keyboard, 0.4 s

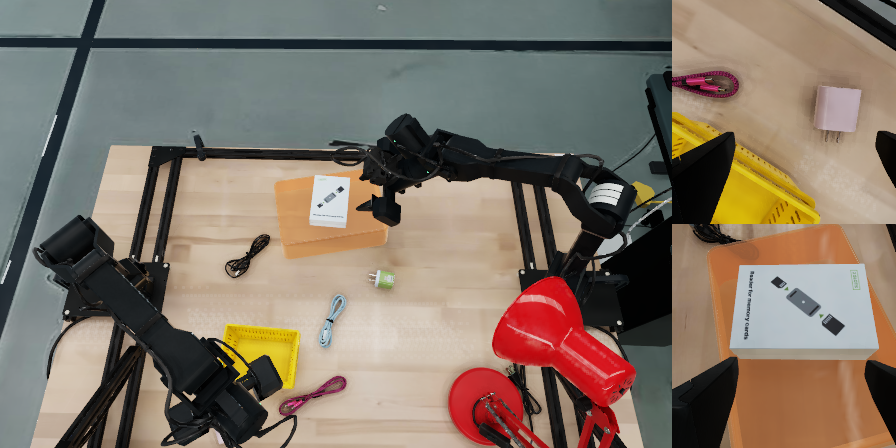R 65 887 499, -68 73 6, 9 0 100, 68. L -173 902 63, 8 98 -18, -86 -3 -51, 78. Camera 1031, 1 90 43, 100 -1 0

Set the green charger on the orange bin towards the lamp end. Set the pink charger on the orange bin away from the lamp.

L> a31 r2 s20 i3 e5
